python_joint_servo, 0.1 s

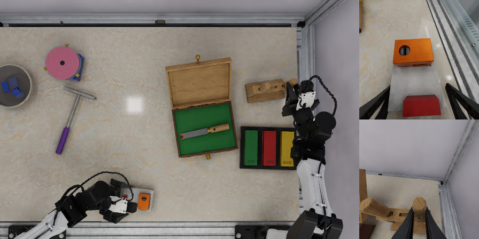R joints -14 104 60 23 -25 -7, 515 -459 163, 92 19 -34, 19 -98 -4, 20. L joints -55 92 34 3 29 34, 126 80 26, -11 -69 -72, -99 15 1, 95. Camera 355 -94 1230, 5 -1 -100, 0 -100 1
right.servo_j([-0.242, 1.815, 1.041, 0.402, -0.429, -0.118])
right.gripper.move(0.020)
left.servo_j([-0.955, 1.603, 0.587, 0.051, 0.506, 0.599])
left.gripper.move(0.095)

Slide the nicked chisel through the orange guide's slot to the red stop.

right.servo_j([-0.222, 1.840, 1.034, 0.434, -0.402, -0.136])
right.gripper.move(0.000)
left.servo_j([-0.955, 1.625, 0.595, 0.089, 0.491, 0.579])
left.gripper.move(0.096)
